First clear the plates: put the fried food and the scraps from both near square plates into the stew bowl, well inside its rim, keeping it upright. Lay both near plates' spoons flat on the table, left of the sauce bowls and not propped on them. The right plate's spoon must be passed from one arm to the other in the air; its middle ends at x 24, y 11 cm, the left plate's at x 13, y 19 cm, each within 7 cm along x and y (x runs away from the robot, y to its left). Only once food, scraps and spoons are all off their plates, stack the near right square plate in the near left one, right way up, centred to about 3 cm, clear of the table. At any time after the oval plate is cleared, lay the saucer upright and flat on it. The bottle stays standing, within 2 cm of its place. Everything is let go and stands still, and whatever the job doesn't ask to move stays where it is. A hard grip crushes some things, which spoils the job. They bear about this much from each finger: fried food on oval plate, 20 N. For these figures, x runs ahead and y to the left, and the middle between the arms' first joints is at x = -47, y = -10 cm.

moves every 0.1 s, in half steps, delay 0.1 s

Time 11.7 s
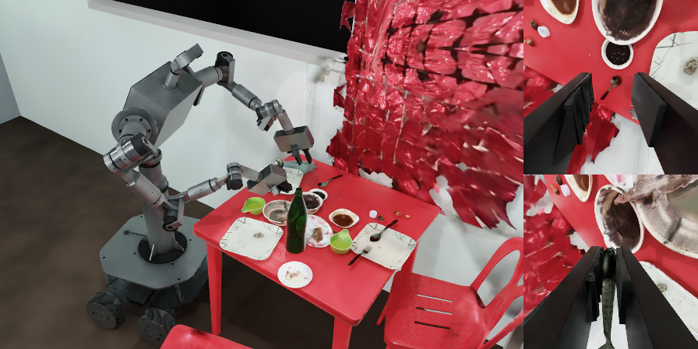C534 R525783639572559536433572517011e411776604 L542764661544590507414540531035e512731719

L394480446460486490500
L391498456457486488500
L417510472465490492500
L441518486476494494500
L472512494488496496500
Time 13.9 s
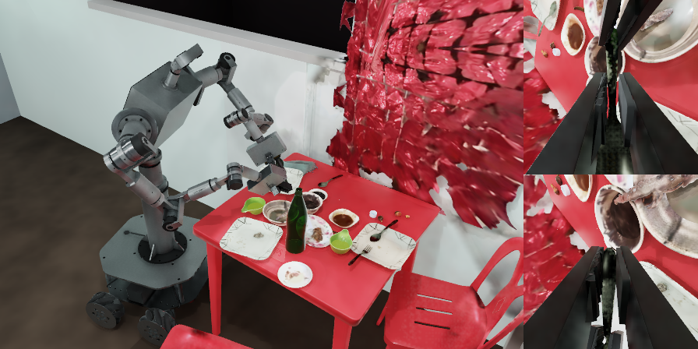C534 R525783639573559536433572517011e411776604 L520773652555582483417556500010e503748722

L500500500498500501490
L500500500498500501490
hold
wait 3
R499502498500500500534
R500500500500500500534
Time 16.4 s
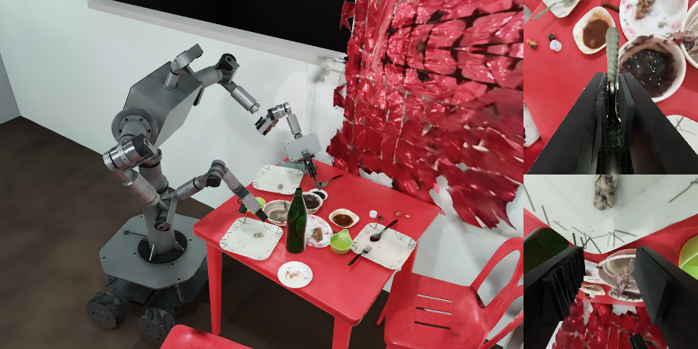C534 R495797604547588508466509594044e406777605 L559781659535583457407527477010e515754750

R483526472513528517500 L615552532476488516490
R491514488505514509500e510502481 L614556530473488514490
Re506506476 L613558528471486513490
L604560525473486512490
L593560520474486510490
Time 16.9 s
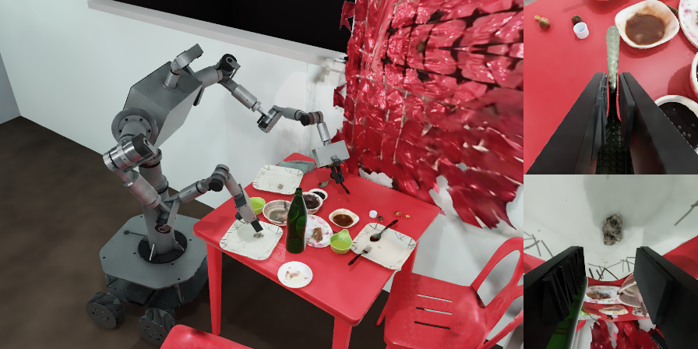C534 R493800600541591507479503598044e408777603 L587795665531575441408509463010e516755759

L560560505483490506490
L531560491493494505490
L513544484
L505532490
Re505502490 L502514493
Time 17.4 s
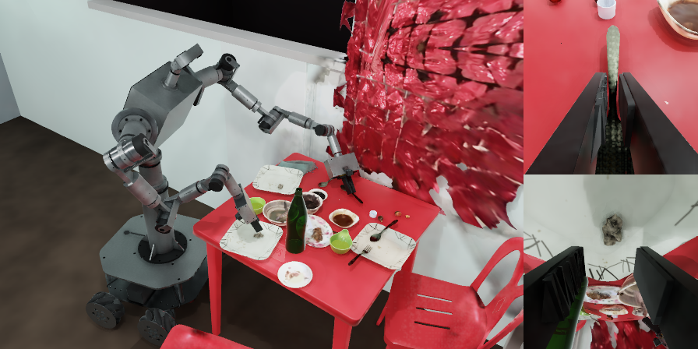C534 R493800600541591507479503598044e408777603 L599809666532570436410501457010e516754755

Re505502490
hold
hold
hold
R503516501 L500500500500500500534
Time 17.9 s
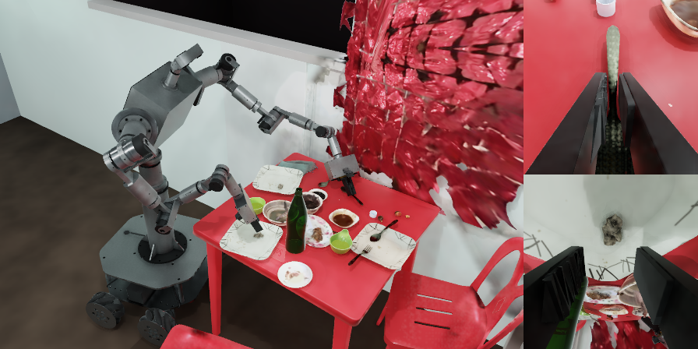C534 R493800600541591507479503598044e407778601 L599810665532570436410501457010e516754753

R505534502501500502500 L500500500500500500534
R504546505 L500500500500500500515
R506550504
R503540503 L497480508
R503526501501500502500 L492460518
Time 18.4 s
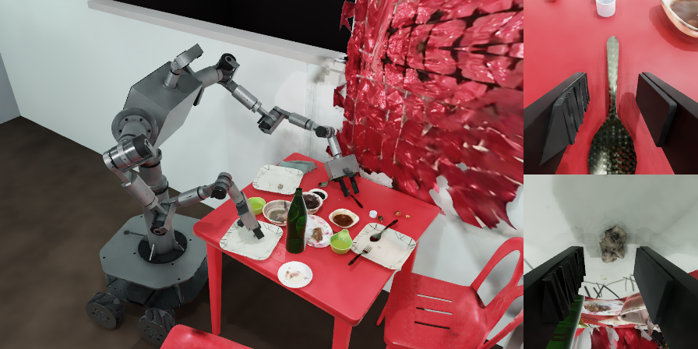C534 R494811600541591506479503598044e404779601 L598808664531570435410500457044e516754755

R503512501 L474456523504506500500
L457460523509510501500
L421470523519518504500
L389476523526526505500
L381482524525528503500
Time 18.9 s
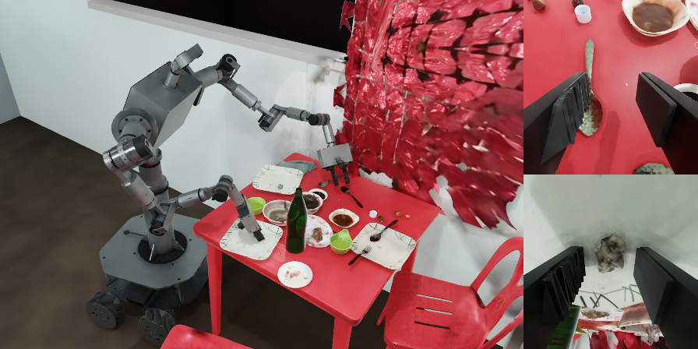C534 R494812601540591507479502598044e403779601 L581798671520578441405503470044e516756763

L376488523523528504500
L374492524522526502500
L374494524520526501500
L374498524518528502500
L375500526518528502500
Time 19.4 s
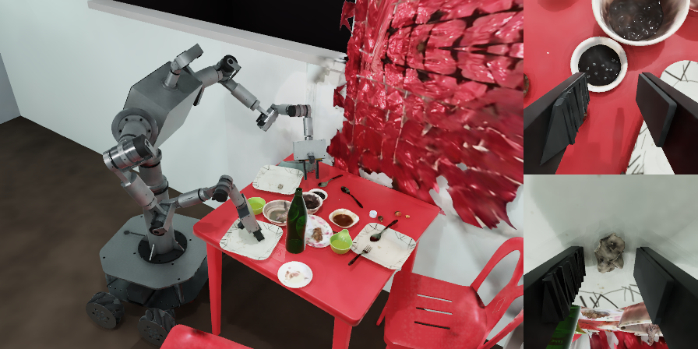C534 R494812601540591507479502598044e403779601 L551796677506589454400504494044e514758768

L380506526515526501500e477522502
L383514525515528499500e474526499
L411516519511522500500
L440514512507514502500
L470506505504506500500
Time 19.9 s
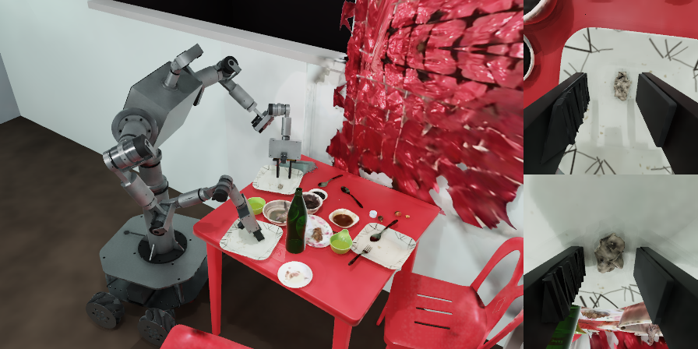C534 R494812601540591507479502598044e403779601 L521799684497594467402503518044e509762769

L494502500
hold
hold
R500500500500500500463 L499516498
R500500500500500500463 L500534496
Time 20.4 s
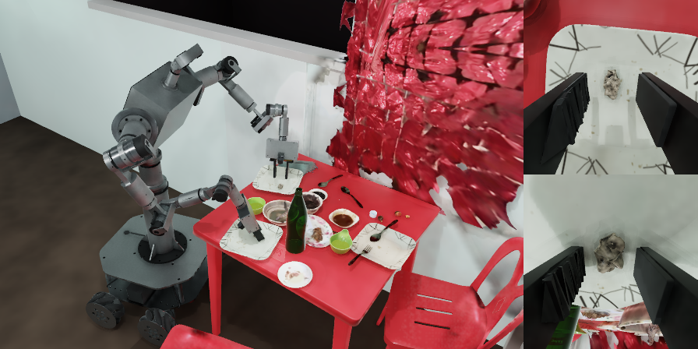C534 R494812601540591507479502598019e403779601 L520800683496594467402503518044e508763769

R500500500500500500488 L499546496
R500500500500500500494 L499552496501500502500
R500500500500500500495 L499540496
R500500500500500500495 L499526496
R493478498 L499512498
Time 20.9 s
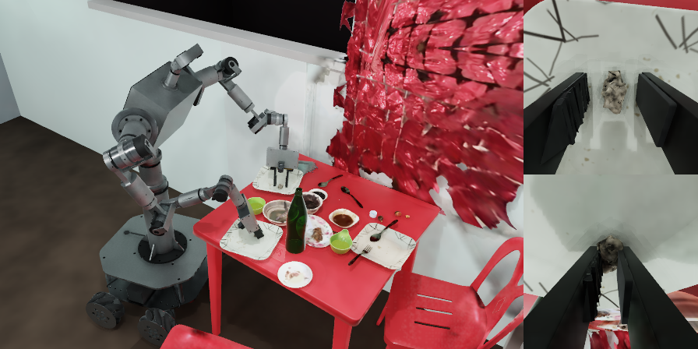C534 R495812601540591507479502598013e404779601 L520811682496594467402502518044e505766770

R489456498 L498504501
R496454501495492498490
R501458504490484495490
R518468513474462488490
R530476523462442484490
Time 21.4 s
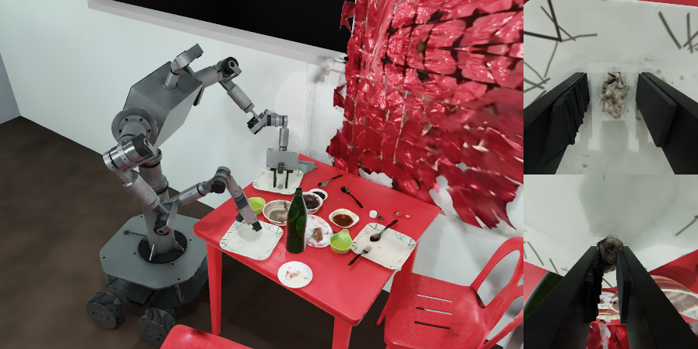C534 R494802602543590504463513592012e408778599 L520811682496594468402502518044e505766770

R533480526458438484490
R538482528456436485490
R540484532454436485490
R542482533455436483490
R543482535455438483490
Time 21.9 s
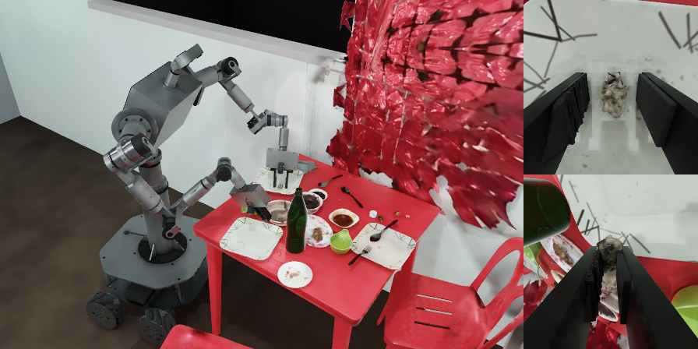C534 R505797611556583498425552541012e412779590 L520811682496594468402502518044e505766770

R543484535453438483490
R543486535453438483490e517494489
R544486537453438483490e511496496
R543488539453440483490
R543488539451440482490
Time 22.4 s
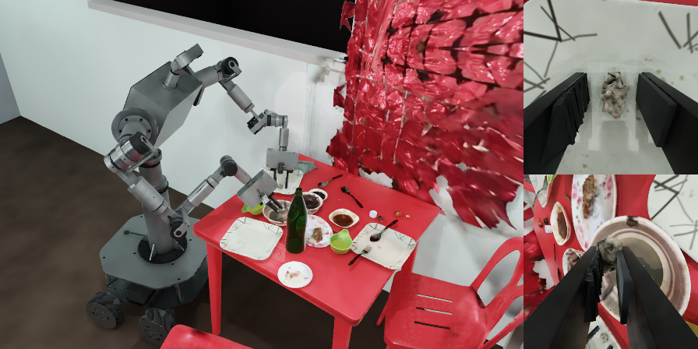C534 R517793621569572501432566467012e418777583 L520811682496594468402502518044e505766770

R544490537451440482490e515494490
R545492539450440480490e510496498
R543498541452442482490
R543500539450442480490
R544502537447444479490e511494502
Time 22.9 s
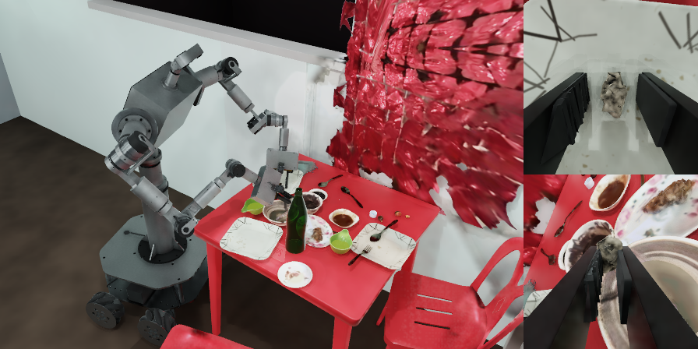C534 R529791632578561513481543412012e423775579 L520811682496594468402502518044e505766770

R542506538448444481490e498502529
R541510540451444482490
R540514538451446482490
R537520529456452485490
R533520524461458487490
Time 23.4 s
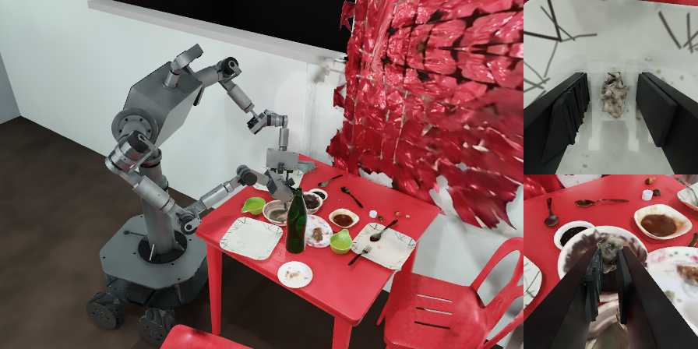C534 R541794641578556526536493407012e425774584 L520811682496594468402502518044e505766770

R526534518476474492490e496496546
R523550515493490498490
R517550511
R510544505
R506522504
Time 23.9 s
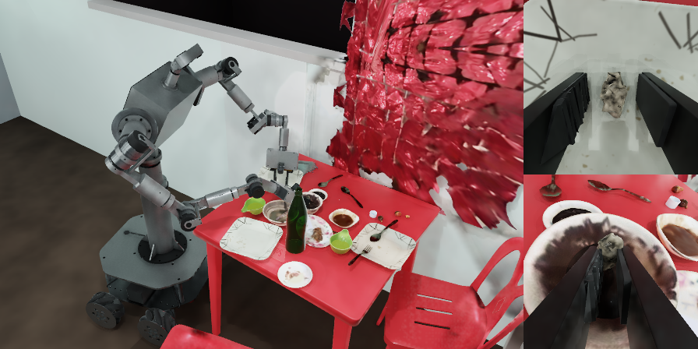C534 R547805645577557530547482414012e425773592 L520811682496594468402502518044e505766770

R501504502
hold
hold
hold
hold
R500500500500500500515 L500500500500500500463
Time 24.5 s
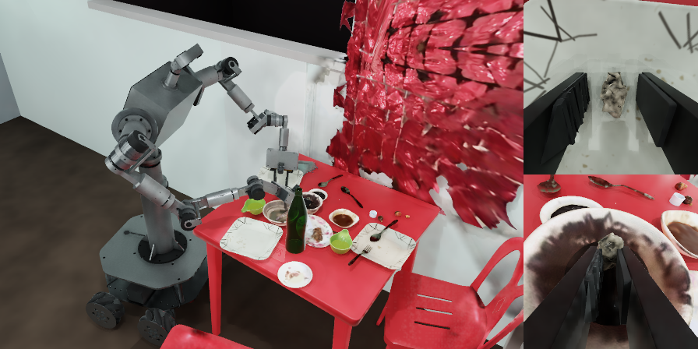C534 R547806645577557530547482413012e425773593 L520811682496594468402502518044e505766770

R500500500500500500515 L500500500500500500463
L500500500500500500489
L500500500500500500494
L500500500500500500495
L500500500500500500495
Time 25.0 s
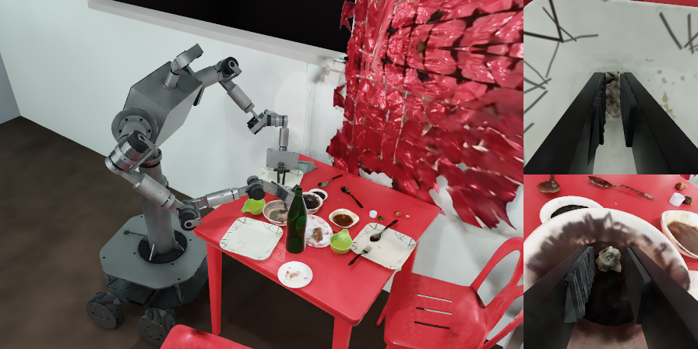C534 R547806645577557530547482413027e425773593 L520811682496594467402502518012e505766770

R492480497 L501480504
R486458492 L501460508
R485456493 L506454500499500503490
R487454494e489502515 L514452492
R473466485507504502500e473512512 L534458459499502503490
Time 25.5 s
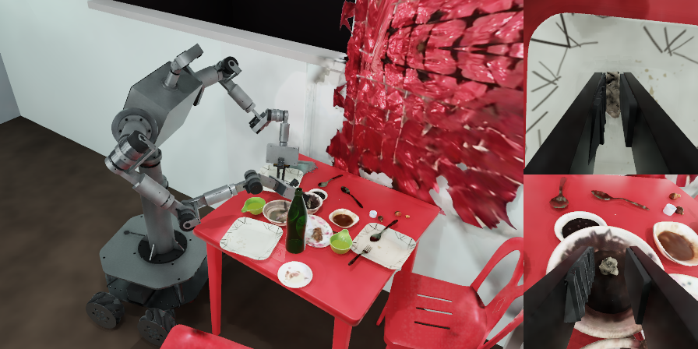C534 R544796644577557530547482414027e422774592 L520803682494595468402500519012e509762766

R461474476519508504500 L552468429500504504490
R434476455531512510500 L564472409497502503490
R407476435542516514500 L566480402497502503490
R399486425542518516500 L567488400497502503490
R394500424541518517500 L567492400497500503490
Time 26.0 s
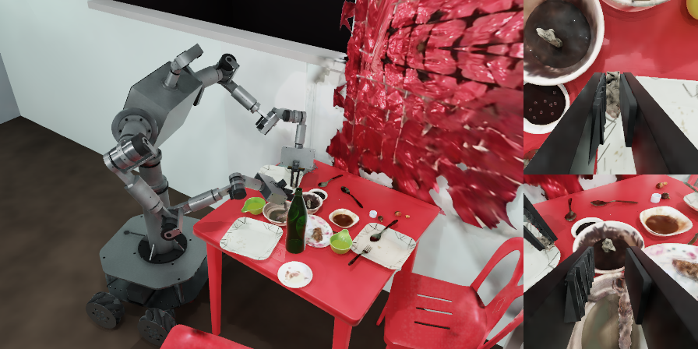C534 R524789632575554538536514408027e405780589 L537798659490594466402497521012e515751746

R394504424540518515500 L554500416
R396510422539520517500 L541504429498500501490
R394516423538520520500 L522530455
R394514423537518518500 L506550481
R398516421537520518500 L496546491
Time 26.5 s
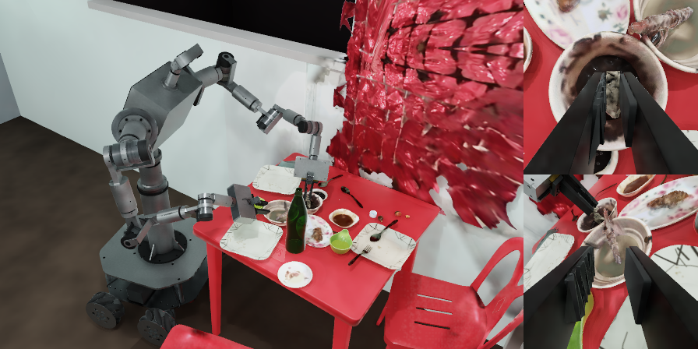C534 R496790611574550545515552416027e377783583 L547803643489593464402497522012e515740729

R396518422538522520500 L497538497
R394520423538522522500 L497522499
R394522423536524523500 L498520501
R400524427534526521500 L501518502
R403526430534528523500 L501516502
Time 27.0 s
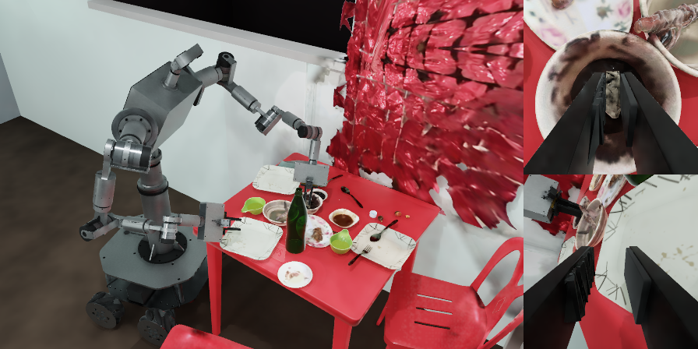C534 R471794592575548546490577436027e352777582 L546804642489592463402497522012e514740727

R421530442532528522500 L499516503
R438534455526526518500 L501516502
R461538470523522515500 L501516502
R478538482520520514500e476482509 L501516502
R492538490519520512500e482488504 L499516503
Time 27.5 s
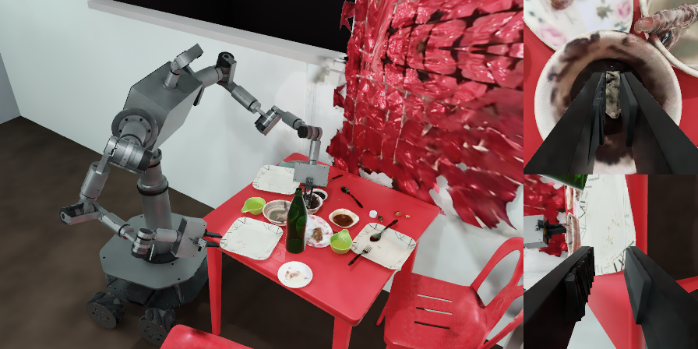C534 R455803579577549540462586467027e338768588 L546804641489592463402497522012e514740727

R500542496519518510500 L499516503
R504522499510510505500 L501514502
R501504502 L501514502
L501514502
L501514502
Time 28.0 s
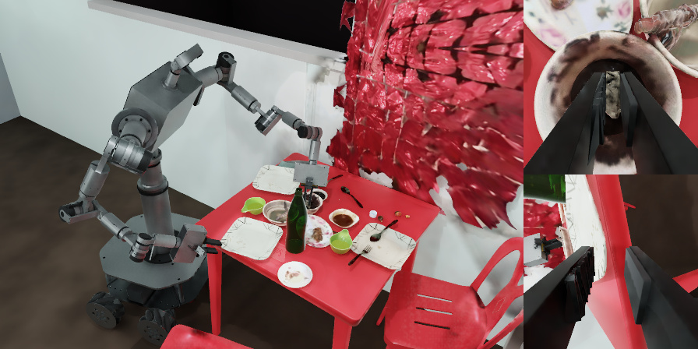C534 R454809579578550538456587477027e336767590 L546804641489592463402497522012e514740727

L499514503
L499516503
L501514502
L501514504
L500514504
L499514503
L501514502
L501514504
L500514504
L499514503
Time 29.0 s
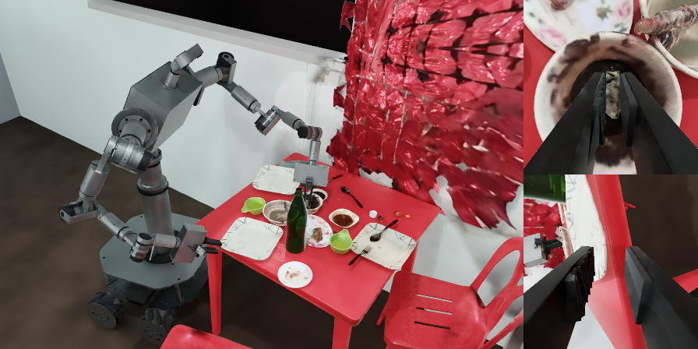C534 R454809579578550538456587477027e336767590 L546804641489592463402497522012e514740727

L501502502
L501490504
L500486504
L498494501
hold
hold
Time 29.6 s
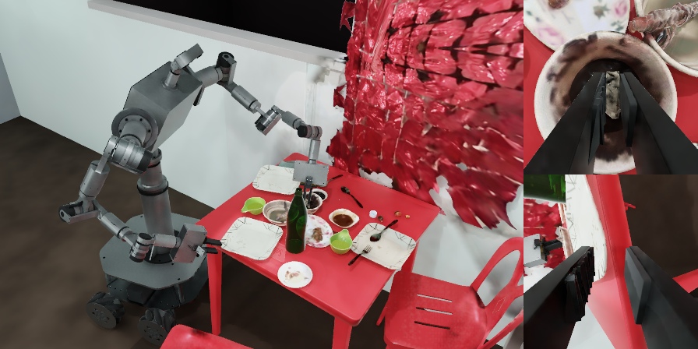C534 R454809579578550538456587477027e336767590 L546804642488593464403496522012e514740727

hold
hold
L501500502500500500534
L500500500500500500534
L500500500500500500515
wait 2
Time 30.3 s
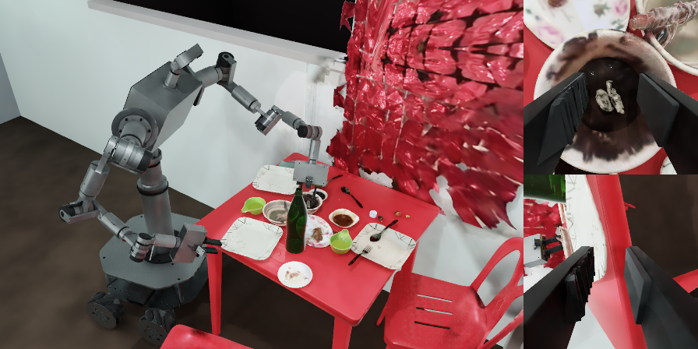C534 R454809579578550538456587477027e336767590 L546804642488593464403496522046e514740727

hold
L501480504
L503458507498498501500
L510458481488488502500
L515462456478478504500
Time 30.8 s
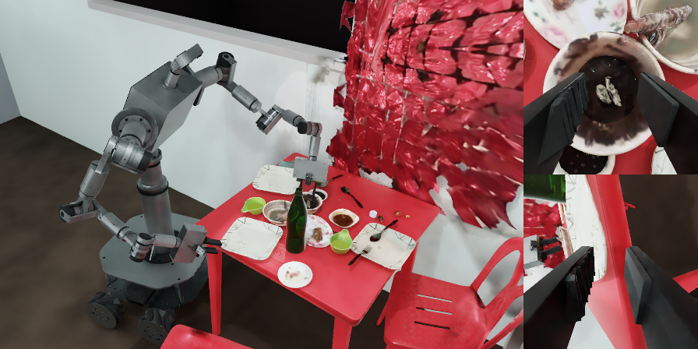C534 R454809579578550538456587477027e336767590 L547798642489592461402496518046e514741729

L521474419465466503500
L526484388454456502500
L521510385453456501500
L516532389454458498500
L506538421467470498500
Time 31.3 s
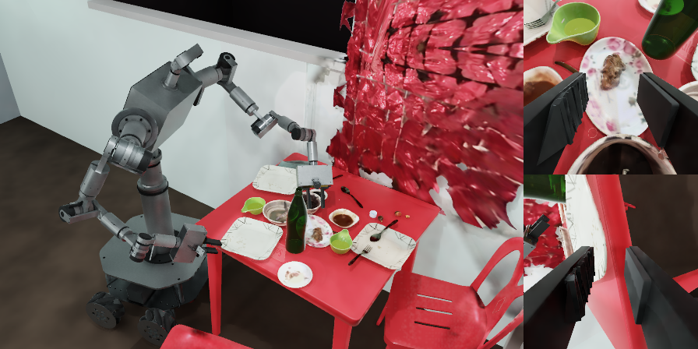C534 R454809579578550538456587477027e336767590 L554795614512567427402496480046e509749730

L501534451478480500500
L495518476489490500500
L494506496
hold
hold
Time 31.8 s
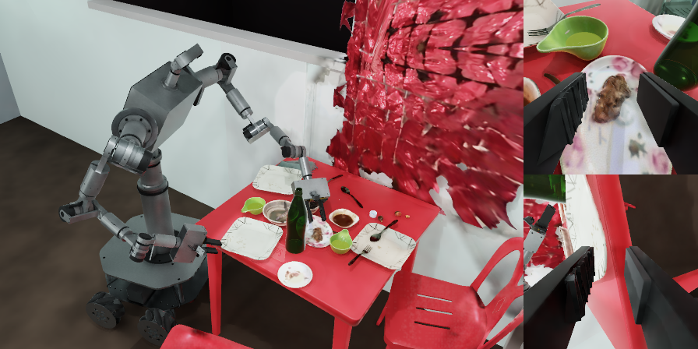C534 R454809579578550538456587477027e336767590 L554800608519560422404494472046e501754726

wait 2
L503518490
L504536481
L502540478
L502540478
L503528484
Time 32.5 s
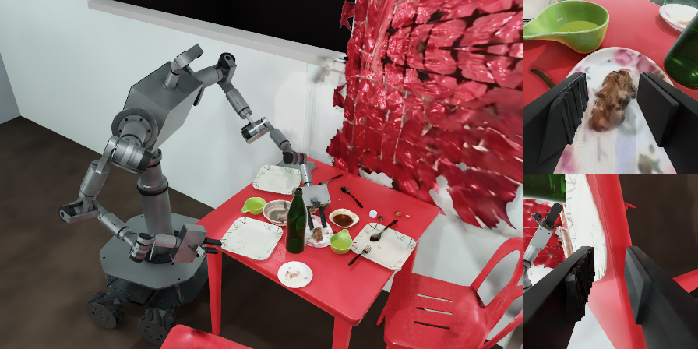C534 R454809579578550538456587477027e336767590 L555809604519560422404494472046e500751721

L500516489
L500504494
hold
hold
hold
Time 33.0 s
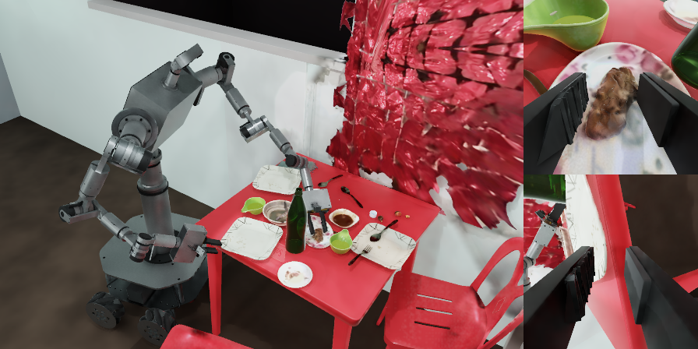C534 R454809579578550538456587477027e336767590 L556810602520559422404494472046e499747716

L500500500500500500495
L500500500500500500495
L500502500500500500495
L500500500500500500495
L500498500500500500495
L500500500500500500495
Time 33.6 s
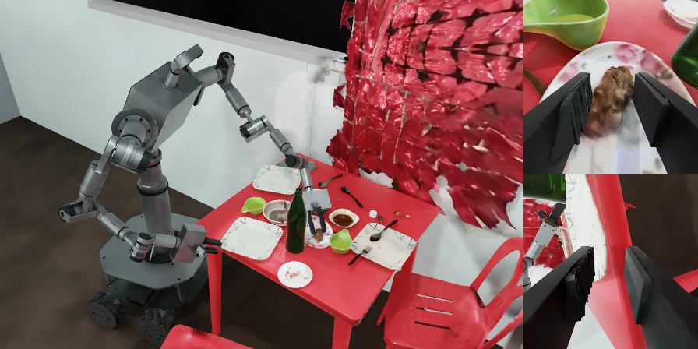C534 R454809579578550538456587477027e336767590 L555810602519559422404494472037e499747716

L500502500500500500495
L500500500500500500495
L500498500500500500495
L500500500500500500495
L500500500500500500495
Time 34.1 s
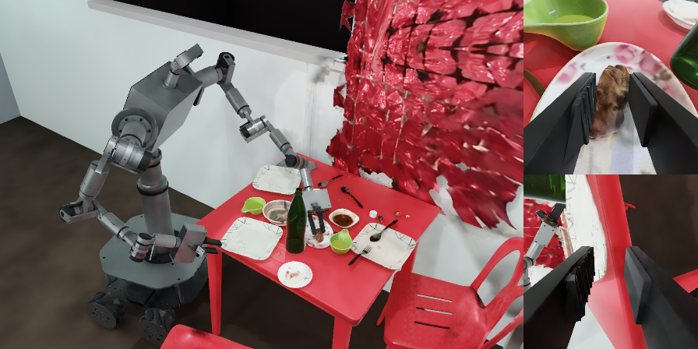C534 R454809579578550538456587477027e336767590 L555810602519559422404493472027e499747716

L500500500500500500495
L500500500500500500495
L500500500500500500495
hold
hold
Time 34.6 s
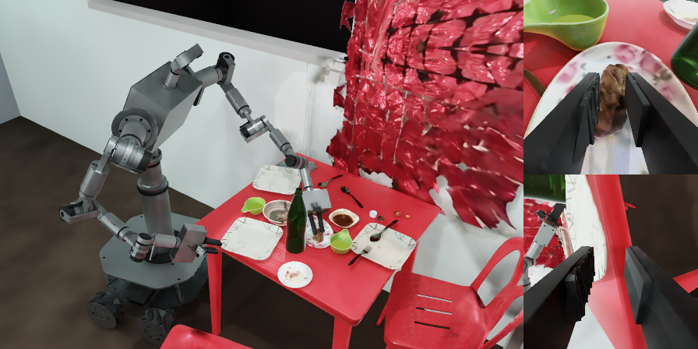C534 R454809579578550538456587477027e337768590 L555810602519559422404494472022e499747716

hold
hold
R509504501501500497500 L499482509
R518508502500502496500 L496464517
R522506507 L496454534
R523502510e500504478 L494454552500504500500
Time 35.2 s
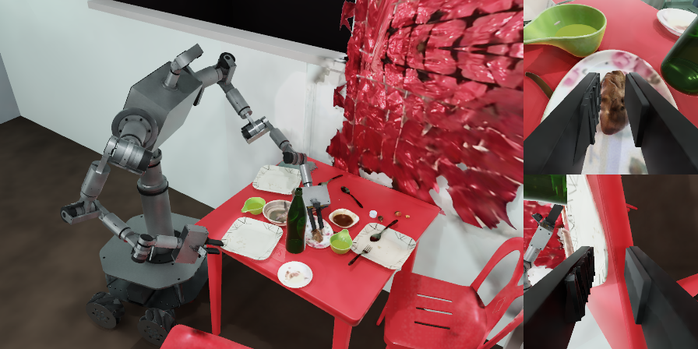C534 R457809580580548537458588478027e338768590 L554803605519559422404493472022e501753726

R523500510e498504473 L491452583500512500500
R519500516 L489456611500514500500
R511500507 L489464624497512499500
L486478632499512498500
Re491496482 L486494615500508500500
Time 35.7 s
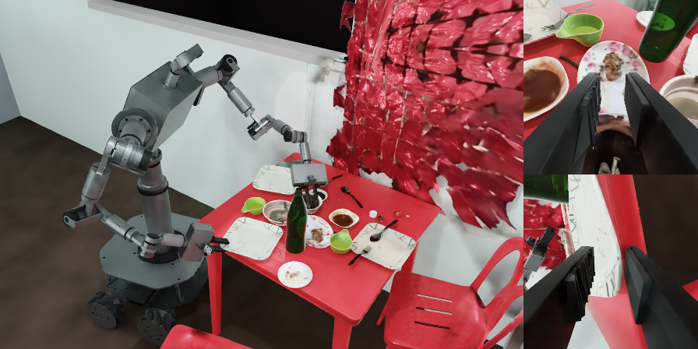C534 R461809582580548537458588478027e339770587 L550793634509559420402493484022e506763751

Re490494478 L486504599500506500500
L494530552
L496548506502502499500
L496548491
L500540487
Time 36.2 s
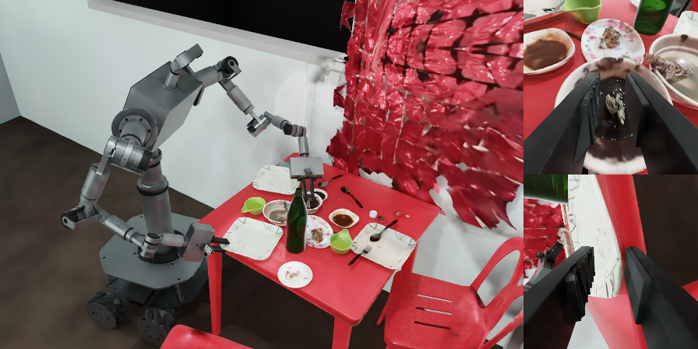C534 R462810582580548537458588477027e338769585 L549800645507559420401494486022e504767765

L499522492
Re493496488 L499504498
Re494496489
hold
hold
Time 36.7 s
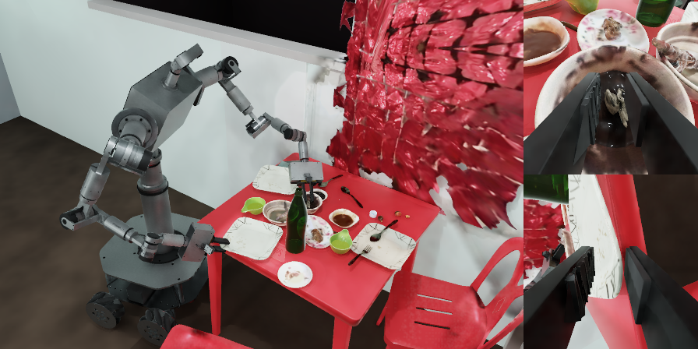C534 R462809582580548537458588478027e337769584 L549804645507560420401493486022e503767763

hold
L506488487500496500528
L512476474499494498528
L517466455499490498505
L521462443501486497500
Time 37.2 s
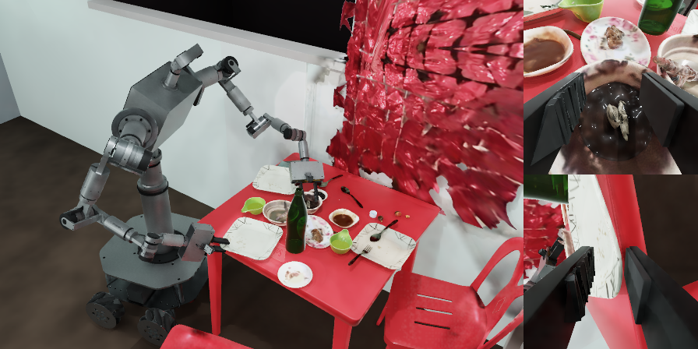C534 R462810582580548537458588478027e337769584 L551799639511560420402494481050e504766758

L518468433500486496500
L512478431498488494500
L506494425498486494500
L501504416500484496500
L492518411502486493500
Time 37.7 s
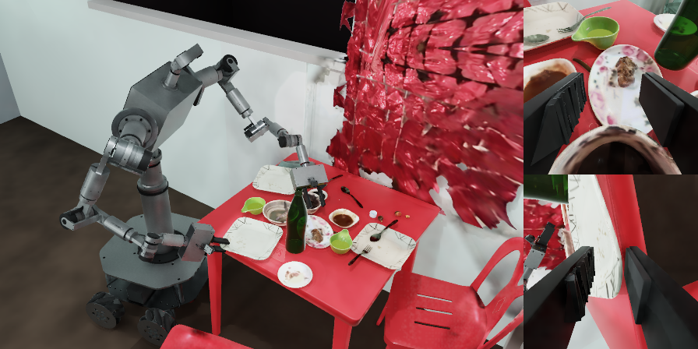C534 R462810582580548537458588478027e337769584 L554796620526559423406498467050e501763741

L488528406500484494500
L490522429500488496500
L489522455503494497500
L493506475
L496504495
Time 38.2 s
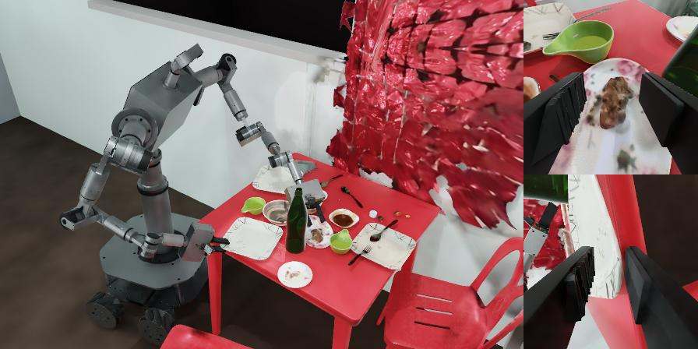C534 R462810582580548537458588478027e337769584 L553801604535558427409502458049e494759724

hold
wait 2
L503514490
L506530483
L506536481
L507538480
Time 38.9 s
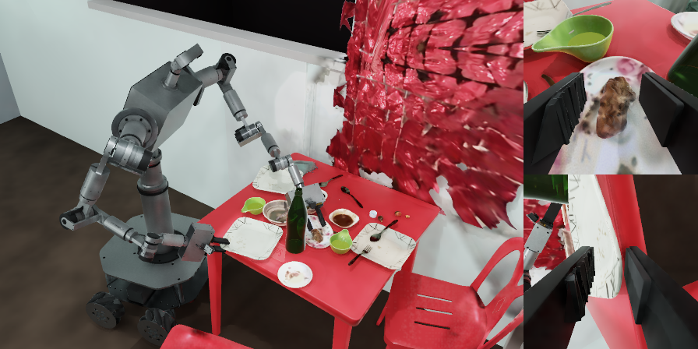C534 R462810582580548537458588478027e337769584 L554806601535558426409502458049e493756720

L506530487
L503518492
L502510495
hold
hold
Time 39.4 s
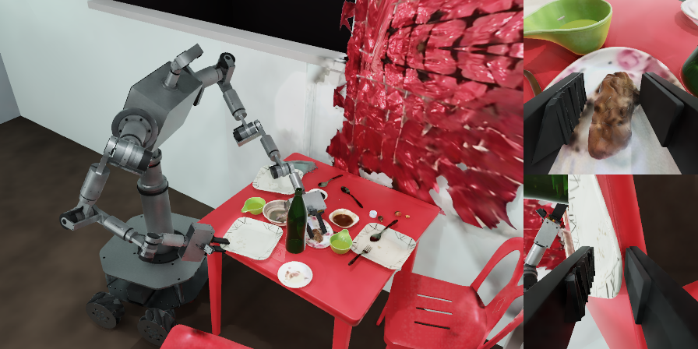C534 R462810582580548537458588478027e337769584 L555811599535558427409503458049e492751714

hold
hold
L500502500502498499495
L500502500502498499495
L500500500500500500495
L501500502500500500495
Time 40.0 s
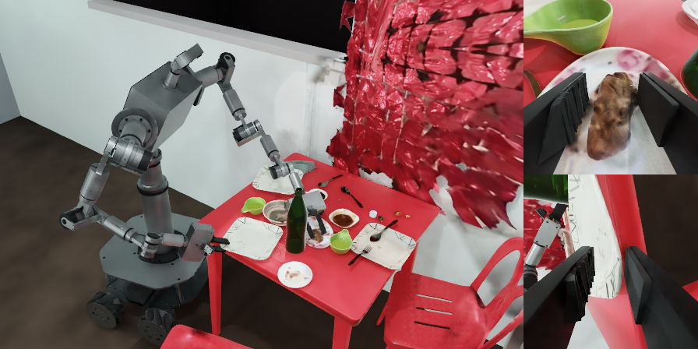C534 R462810582580548537458588478027e337769584 L554811598536558427409503458043e491751714

L501502502500500500495
L500502500500500500495
L500500500500500500495
L500500500500500500495
L500500500500500500495
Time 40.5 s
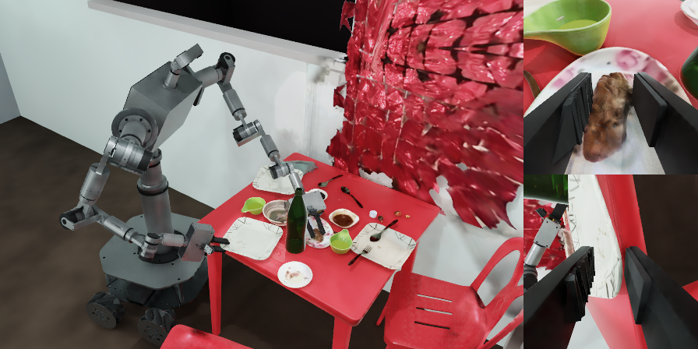C534 R462810582580548537458588478027e337769584 L554811598536558427409503458034e491751714

L500500500500500500495
L500500500500500500495
L500500500500500500495
L500500500500500500495
L500500500500500500495
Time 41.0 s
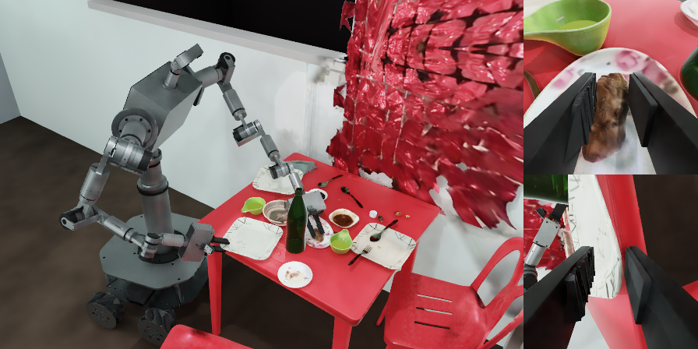C534 R462810582580548537458588478027e337769584 L554811598536558427409503458028e492752715

L497484508500500500495
L492470514500500500508
L491458521
L490460531
L493458554498502501500
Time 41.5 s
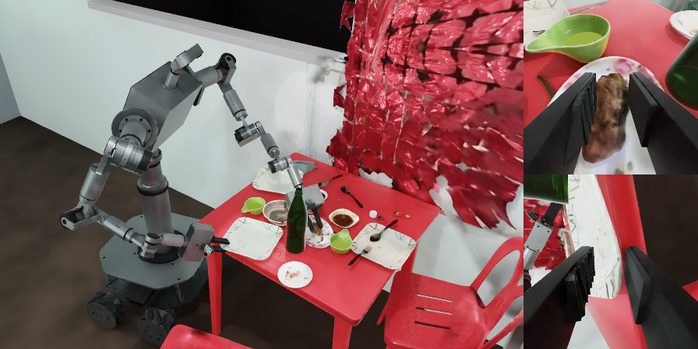C534 R462810582580548537458588478027e337769584 L552802603536558427409503458028e494758725

L492460580
L493462599499504503500e524542604
L490466611e525534610
L486478615500504500500
L484492617502504499500
